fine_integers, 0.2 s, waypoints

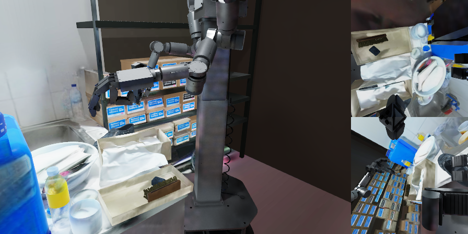R 399 -154 276, 22 98 0, 14 -3 99, 113, tips -60 -33 151, -97 -161 147, -73 -182 144, -6 -90 64. L 403 399 345, 11 -41 -91, 77 61 -18, 117, tips -61 52 145, -88 182 129, -68 210 124, -11 105 32. Base. Camera 270 1178 581, -6 -94 -34, -100 7 0
39890,-15430,27563,4000,21513,21844,11256,-6024,-3333,15108,-9704,-16137,14709,-7300,-18189,14368,-569,-9012,6384,40329,39905,34486,11877,25598,-4827,11725,-6084,5171,14541,-8840,18176,12892,-6808,21016,12354,-1116,10484,3190,0,0,0

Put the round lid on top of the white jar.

39888,-15412,27573,4001,21508,21850,11343,-6003,-3381,15095,-9724,-16166,14707,-7320,-18219,14365,-568,-9014,6391,40331,39906,34487,11881,25601,-4824,11833,-6081,5196,14535,-8851,18194,12889,-6821,21036,12347,-1106,10483,3224,950,-78,-47
